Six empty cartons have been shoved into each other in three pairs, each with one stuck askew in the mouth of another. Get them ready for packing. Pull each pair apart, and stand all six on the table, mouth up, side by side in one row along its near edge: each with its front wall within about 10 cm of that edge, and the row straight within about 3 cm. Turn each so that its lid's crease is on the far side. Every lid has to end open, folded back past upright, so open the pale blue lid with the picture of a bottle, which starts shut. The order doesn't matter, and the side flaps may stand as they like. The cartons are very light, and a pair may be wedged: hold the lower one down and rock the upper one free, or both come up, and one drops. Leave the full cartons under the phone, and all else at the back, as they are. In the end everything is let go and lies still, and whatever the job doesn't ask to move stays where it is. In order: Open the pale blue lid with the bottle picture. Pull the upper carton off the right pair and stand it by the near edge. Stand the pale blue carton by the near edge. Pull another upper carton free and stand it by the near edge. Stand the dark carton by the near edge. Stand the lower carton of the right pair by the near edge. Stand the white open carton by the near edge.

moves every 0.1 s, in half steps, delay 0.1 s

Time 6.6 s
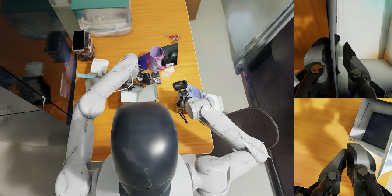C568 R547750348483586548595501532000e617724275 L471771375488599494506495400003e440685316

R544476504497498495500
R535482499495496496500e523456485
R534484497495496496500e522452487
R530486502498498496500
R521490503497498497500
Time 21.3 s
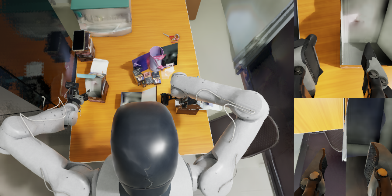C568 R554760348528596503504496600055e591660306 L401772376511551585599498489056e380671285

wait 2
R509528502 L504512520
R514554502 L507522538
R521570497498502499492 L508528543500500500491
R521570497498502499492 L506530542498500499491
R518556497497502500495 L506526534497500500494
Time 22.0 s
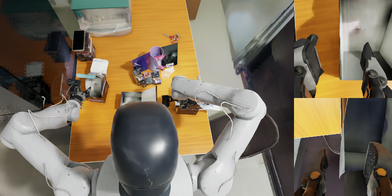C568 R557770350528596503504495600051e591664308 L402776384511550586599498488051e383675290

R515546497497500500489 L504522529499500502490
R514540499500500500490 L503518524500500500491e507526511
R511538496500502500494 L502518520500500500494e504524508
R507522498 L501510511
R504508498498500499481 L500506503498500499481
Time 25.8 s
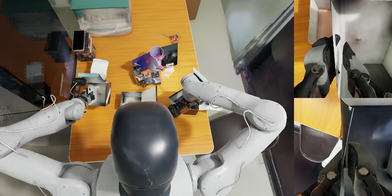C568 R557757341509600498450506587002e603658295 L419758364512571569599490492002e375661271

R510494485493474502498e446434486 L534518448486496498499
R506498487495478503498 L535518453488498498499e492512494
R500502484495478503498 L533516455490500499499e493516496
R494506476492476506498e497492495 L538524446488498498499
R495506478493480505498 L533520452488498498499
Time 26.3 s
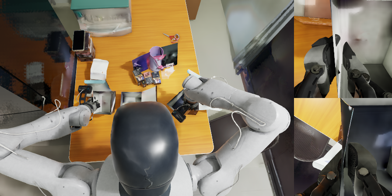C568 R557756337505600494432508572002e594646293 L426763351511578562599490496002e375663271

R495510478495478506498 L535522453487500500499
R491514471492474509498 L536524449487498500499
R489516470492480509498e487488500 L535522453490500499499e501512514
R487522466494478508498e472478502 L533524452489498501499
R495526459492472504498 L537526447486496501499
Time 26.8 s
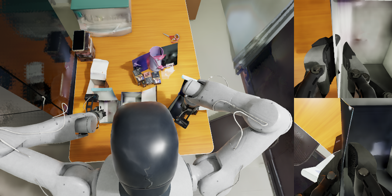C568 R554759330500599489418506556002e595646292 L434769339509584553599489500002e375665274

R492526459492478504498 L537524453487500500499
R490532463492478506498e473492514 L536526455487500500499
R488540461492474509498e465492520 L536530449486498501499
R497536466493478502498 L533528455487498500499
R496540468492478504498 L533532458486498501499e531508550
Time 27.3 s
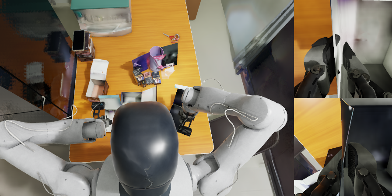C568 R552767322497599483407503536002e590645295 L442776326507590543599490504002e378669281

R492546469492474506498 L536538455485498503499e542510562
R492542472492478506498 L532534462489500504499
R492550472492474506498 L530538462486498504499
R492560475491470508498 L534544460483496504499e550524558
R494544479492480506498 L526532472490498502499e549506550
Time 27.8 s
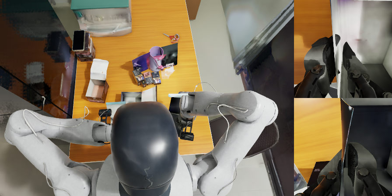C568 R550778316496597478401499513002e588651302 L450785316503595531599494509002e386673293

R495540485495484503498 L520526483495500503499
R495542488496482505498 L514528483495498503499
R495540488495482503498 L517526483493498502499e542504533
R496522492496490502498 L511516491e542484528
R497518495 L503512503
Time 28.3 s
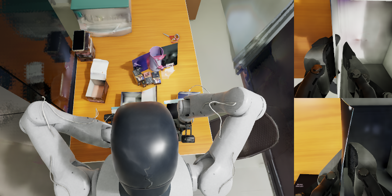C568 R548788312496596473400495498002e584658308 L455792310501597524599496512002e396676302

R495520496499496502498 L503514503
R495522496 L504514498e527496515
R496518499 L505512497e531490516
R496512499 L500506503
R497512500 L500506503
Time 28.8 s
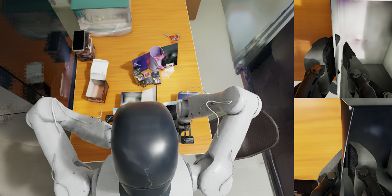C568 R548792312496596472400494496002e583661311 L455795310501597524599497511002e402674306

R498514499 L500510503
R498514499 L500512500e518498510
R498512499 L503510500e521496510
R497508500499498502532 L500504503499500502533
R497504500499498502532 L500502503500500500533
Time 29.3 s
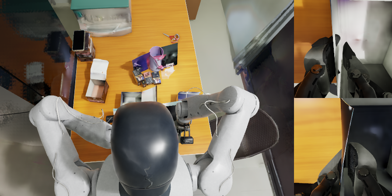C568 R547795312496596472400494496006e583663312 L456797310500597524599497511007e405674307

R500502500500498500523 L500500503500500500523
R500500500500498500506 L500500503500500500506
hold
hold
hold
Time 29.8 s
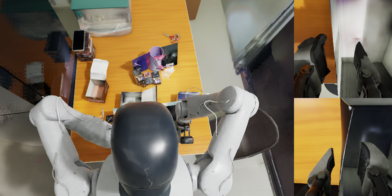C568 R547795312496596472400494495034e583663311 L456797310500597524599497511034e405673307

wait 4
R501472498 L500472500
R503444500 L498442499
R508418506500506500500 L494420510500512500500
R511406509500512500500 L490412521500524500500
R515432516500524503500 L484416531503528500505
R516460519499532504500 L481426528503528500505
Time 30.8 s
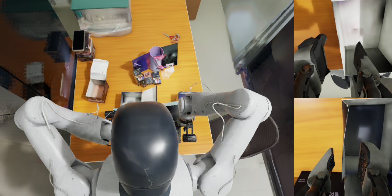C568 R548779312494595470400493500034e586653304 L455781312503597522600497499035e401658299

R514482512497524503500 L485450521502518501500e499438457
R514486514497524503505 L485452524502520501500e502444457
R517484514495532503505 L484442525499530502500
R514490514497524500500 L484456525503518503500
R514492514499524502500 L487458531504520501506
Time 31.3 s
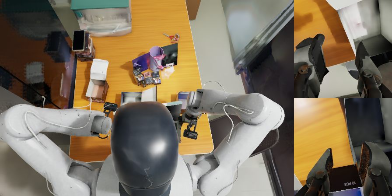C568 R552774315484594470403491525038e594651298 L451767317508598520597497476038e401642287

R515488516496532505500 L490450531500532500506
R522488521495538503505 L487440552502532501507
R520488522495538503505 L490444558500532503500e495486475
R514494514497522503500e527510484 L493468539503518503500e493498489
R515494516497522503500e527510484 L504476545503516500500
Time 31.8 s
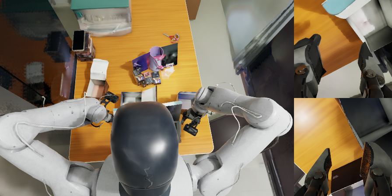C568 R555771319473592472414490550042e600652294 L449755326512598516587498451047e401635279

R517492520496530505500 L509474555500526500500
R519494518497524503500 L504478551502520501500
R520496520499522502508 L508488549499520502507
R523496525496528502508 L515492560499526502507
R523498525496524502505 L513492561502522501505e509522536
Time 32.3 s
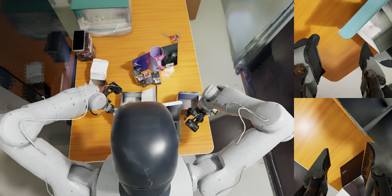C568 R559770323465590476427490568048e605654291 L451749338515598513575498434051e404636283

R533500536497524503506 L515502557499522502500e508530541
R541504545495530503505 L523510562499526502500
R537506540496526502500 L518510552500520500500
R534510537496526502500 L518520550499522502500
R534512540495532503500 L520530557500528503500
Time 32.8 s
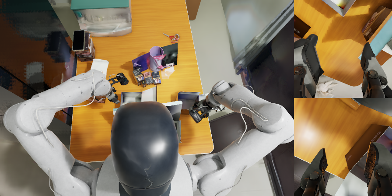C568 R567770333458589482444491583055e607658291 L455750352516598510559498419054e409642293

R526512528496522502500e494508513 L519524540500520503500
R520514520495522503500e494506513 L519530537499520502500e516542537
R517514523495530503500 L522540545499530502500e522556545
R518512516496522502500 L517534530499520502500
R511512509495522503500 L519538527500520500500
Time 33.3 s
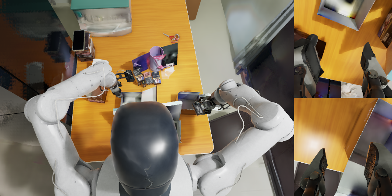C568 R572773341452587489466493594055e607661293 L459757364515599506539499408054e416652303

R507516514493532505500 L524548536500528500500
R509514508496522502500e495502506 L518542526499520502500
R509514505494520500500e492498509 L516542524499518502500
R505514510493524502500 L519544530499524502500
R505514507495522503500 L520546525499520502500
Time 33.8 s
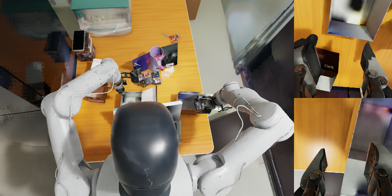C568 R573775344447585497487496599055e608662293 L463767371514599502518500402054e423662310

R503516503496518502500 L517540520500514500500e514554517
R500516503497514500500 L511534515500512500500e505546512
R497514500497510500500 L511528509498510499500
R497510500497508503500 L511522509498508499500
R497508500499508502500e492500509 L510518506
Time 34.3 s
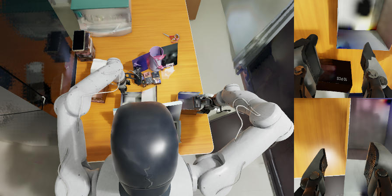C568 R574779346446584502501498600055e608664294 L465775376513599500505499400054e428674314

R499508502499506502500e489496509 L507516504500504500500
R500508497497504500500 L506514502
R500508500 L506514505500504500500
R500506500498504499500 L506514505498506499500
R500506500498506499500 L506514502
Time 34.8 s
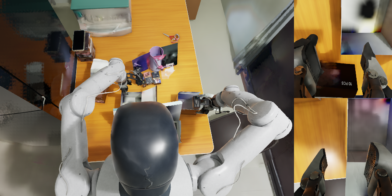C568 R573780346446584504506499600055e607664296 L467778378513599500501499400054e430678315

L504510501
L504504498
hold
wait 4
R489518501 L506524500
R476536503 L508544499
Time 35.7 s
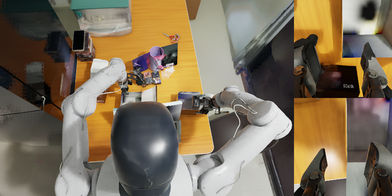C568 R573781347446584505508499600055e607665296 L467780378513599499500499400054e432680315

R467550501499498502492 L510562498500502500493
R467552501499498502492 L507564501502500501493
R477538499500500500495 L503546497500500503495
R482530500500500500490 L503536497499500502490
R480528502500500500490 L503532503500500500491
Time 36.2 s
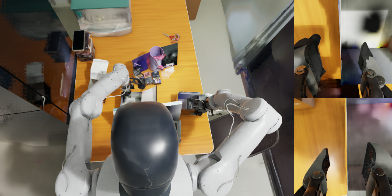C568 R566792347446584505508499600046e604671302 L470792378513599499500499400046e436690316

R483524501500500500494 L500530500500500500494
R492510501500500500481 L498514499500500500481
R499502502500500500482 L497502500500500500481
R500498503500500500469 L496500502502500501469
R500498503500500500478 L496500502500500503478
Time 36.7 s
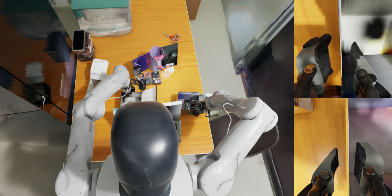C568 R564795347446584505508500600015e603674304 L471796378514599499500499400016e437694315

R499498502500498500491e507504495 L496500502499500502491
R499498504e507504495 L497500503
hold
hold
R500488497 L500488500
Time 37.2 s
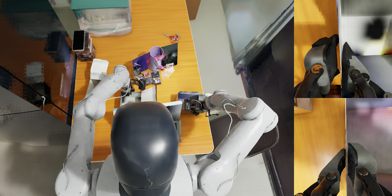C568 R564795347446584505507499600002e604674303 L470796378513599499500499400002e437694315

R498478499 L500476500
R500470503 L497468503
R500468503 L496468505
R502480501 L497480503
R502492501 L497492503
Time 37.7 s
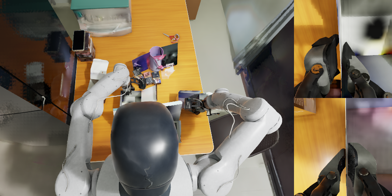C568 R564790347446584504507500600002e604671301 L470791378513599499499499400002e436690316

R500500500 L497498503
L497498503
hold
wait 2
R510498495500494500499 L488500495503494500499
R519494490500486500499 L477500491503488500499
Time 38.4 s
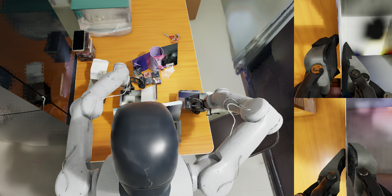C568 R564789347446584504506500600002e605670301 L470791378513599499500499400002e435688316

R533490486502476501499 L459498483503480500499
R540488484502470501499 L449498483503474500499
R545490481501468498499 L438498474503470500499
R545490478501464498499 L437496472504468501499
R543490474500464500499 L433494464503468500499
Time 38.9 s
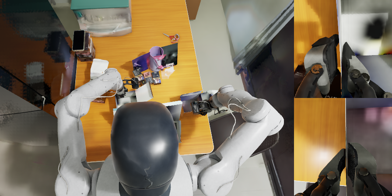C568 R572787341446583489479499598002e605671300 L459791374513599506523503403002e422681314

R542492475502464501499 L435494463503468500499e421478472
R526496485500480500499 L460496476500482500499e447492482
R521498484501480498499 L468494476501482496499
R526496472500468500499 L454492471504474498499
R521496481500480500499 L457494477501480498499
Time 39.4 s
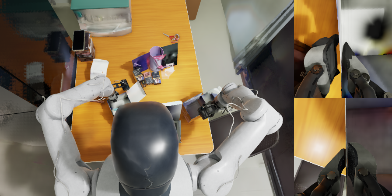C568 R580785336450583477456498590002e605671301 L448790367512599511543505410002e409676309

R516498482501480498499e501500498 L461492472500482500499
R516498472501470498499 L450490466503474500499
R507498480500478503499 L455494470500480500499
R506500481500478500499 L459492468498480499499e453498465
R508502478498470499499 L450488463501474498499e441498455
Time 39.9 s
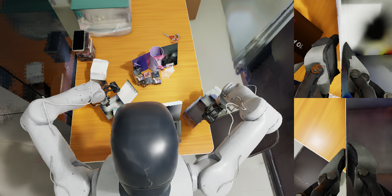C568 R585785329457584466436498577002e604670302 L435789359509598515562506422002e397672302

R503500481498476499499 L456490468501478498499
R502504486500478500499 L460488466501480498499
R501504483500472500499 L454486458501476498499
R500504484498476499499 L456490460500480500499
R496504486500474500499 L461490456498478499499
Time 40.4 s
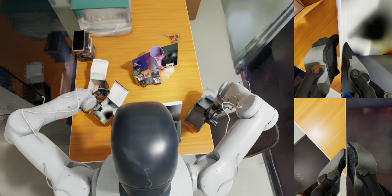C568 R586785325467584457420499560002e600670304 L423786350507598517577506437002e385671291

R495506485499468502499 L459490449500472497499
R493504489497476500499 L468494460498478499499
R495504490498476499499 L477496456498478499499
R495506488500468500499 L473494445501472498499e459520434
R492504491500478500499 L481498458498482499499e467520449
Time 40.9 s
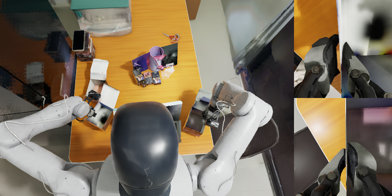C568 R586787322479584450408499538002e596669307 L414784339503598518590505456002e376671279

R492504494500480500499 L495500456498480496499
R494506492500474500499 L495502444500470497499
R492504494499482502499 L498504453497482497499
R494504495497484500499 L509506455497484497499
R495506493498478499499 L513508445500474497499
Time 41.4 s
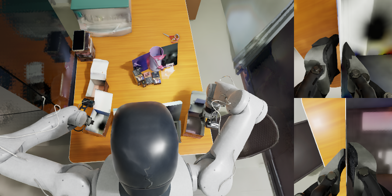C568 R585788320488584447402499521002e591669310 L412785327501599517597503475002e370676267

R494504495500484500499 L514510449498482496499
R492504494500486500499 L519514450497482497499
R497506495500482500499 L523516446497476497499
R494504495499484502499 L523516448495482496499e493522478
R494506495500486500499 L520516462500486497499e495520485
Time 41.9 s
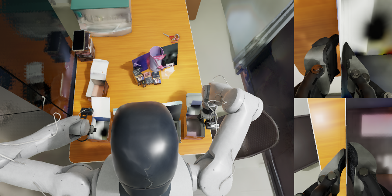C568 R584789319497584445400500506002e588669312 L416788314499599515600501495002e368679262

R495506496500486500499 L519516466500486497499
R494504495497488500499 L518516463497488497499
R495504496500492500499 L511510478498494499499
R494510498500494500499e502508501 L509512487498496499499
R494514498 L508514491
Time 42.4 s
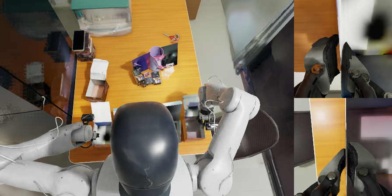C568 R584790319502584446400500496002e586669313 L420791307500599514600500505002e367682260

R494514498499496502499 L508514491500498500499
R497512497 L505512494
R497512500 L503510497
R497512500 L500510500
R497512500 L502512501
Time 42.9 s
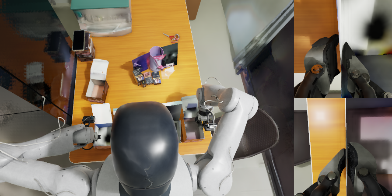C568 R583793318503584445400500494002e586671314 L421794305500599514600499507002e367683262

R497512500 L502510501
R497508500500498500533 L502506501500500500533
R497502500500498500533 L502502501500500500533
R499500502500500500523 L500500503502500501524
R500500500500500500505 L499500502502500501506
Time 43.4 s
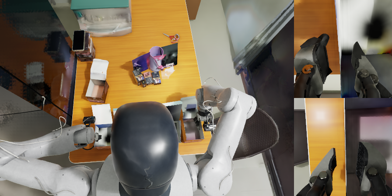C568 R582795318504584445400500493030e585673314 L421796305500599514600499507031e368684263

hold
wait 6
R500476500 L500472500
R500452500 L501442498
R502426507506500500508 L488424529500502500500
R505412510508500499508 L473420553500504500500
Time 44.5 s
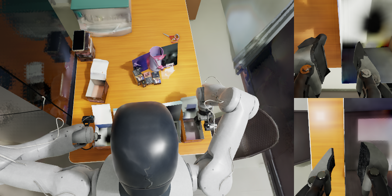C568 R582789318504584445400500493034e586668312 L421789304499599512600500506034e367682259

R507416514513500500522 L460436568503504503508
R507430516517500501518 L460456566503504503508
R507434514517502501511 L461464564503504503505
R505458510510502501500 L475476542
R504470508507500501512 L476478540500502503507
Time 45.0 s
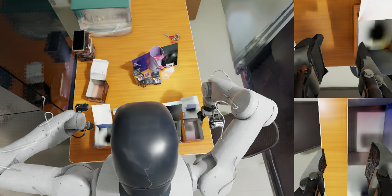C568 R583771321503589455400500493058e589652302 L413777318498599513600502501041e367679257

R505468507507500501512 L473476550499506502506
R505460510510500501507 L466468568502506504500e508490525
R503476505507500501500 L476480540e504500514
R502492501 L482486543500502500506
L479484553497504500506
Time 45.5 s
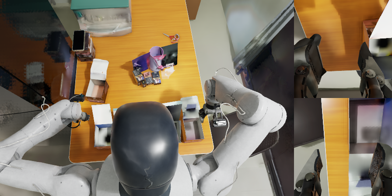C568 R584764323503592460400500493069e590646296 L407772329497599512600504497047e368676262

L473478569
L482486543
L489492543502502501500
L492496559
L489492575
